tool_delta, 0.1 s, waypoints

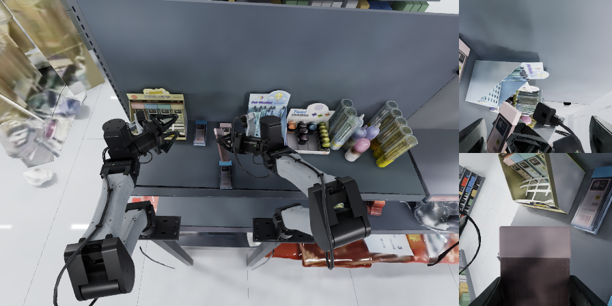R 0 690 445, -85 36 38, 50 76 42, 47. L -160 620 453, 70 17 69, 11 -99 13, 75. Camera 844, 2 87 50, 100 -3 0

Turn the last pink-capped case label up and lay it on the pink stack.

R550474495528515552490 L454507540483483507501
